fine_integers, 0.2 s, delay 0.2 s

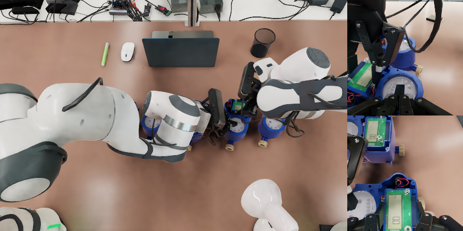R 449 -183 115, 9 36 -93, 97 -25 0, 52. L 375 -147 118, 7 -82 -57, -100 -8 0, 1. Camera 10 8 957, 42 7 -90, 5 -100 -5
44949,-18308,11451,-22734,-17590,-4380,5225,37460,-14737,11818,17150,-15853,8997,114

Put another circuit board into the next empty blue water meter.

44739,-18359,11323,-22748,-17516,-4358,1239,37039,-14243,10464,17281,-16028,8747,400
